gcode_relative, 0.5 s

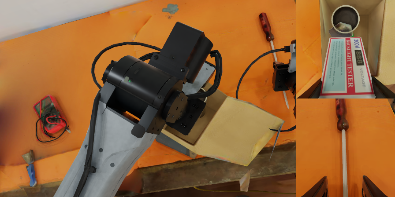R 408 -344 46, 78 -11 -62, -13 -99 0, 39. L 292 -28 241, 18 -11 -98, -71 -71 -6, 50. Camera 151 -35 713, 35 13 -93, -17 -96 -20

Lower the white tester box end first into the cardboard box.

T1 G91 G1 X0.8 Y0.8 Z-0.1 A0.0 B-0.1 C-0.1 S38.6
T2 G91 G1 X0.0 Y0.0 Z0.0 A0.0 B0.0 C0.0 S28.4
